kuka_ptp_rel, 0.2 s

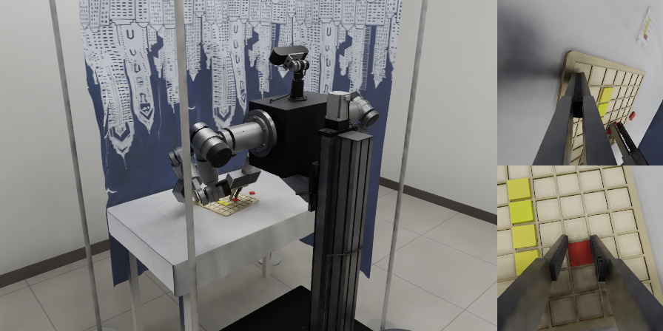R joints 122 -111 -117 -76 -18 89 31, 437 -58 23, 50 -1 -87, -2 -100 0, 24. L joints -113 -113 102 -81 -8 85 -43, 519 89 21, 24 -50 -83, 34 -76 55, 0. Camera -1030 1086 856, 72 -61 -34, -64 -76 0

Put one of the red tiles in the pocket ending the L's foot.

R: PTP_REL {A1 -0.29, A2 0.25, A3 -0.04, A4 -0.45, A5 0.08, A6 -0.09, A7 -0.07}
R: GRIP(12.5)
